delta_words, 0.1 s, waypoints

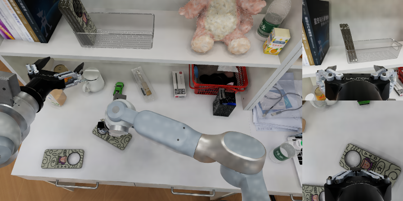R -196 885 334, -36 92 15, 93 37 -5, 0. L -240 494 402, 18 37 91, 98 1 -20, 101. Camera 922, 0 88 48, 100 0 0

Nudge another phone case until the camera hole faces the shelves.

R left 7 down 18 away 23 tipnear 1 L down 1 tipaway 0 open 1
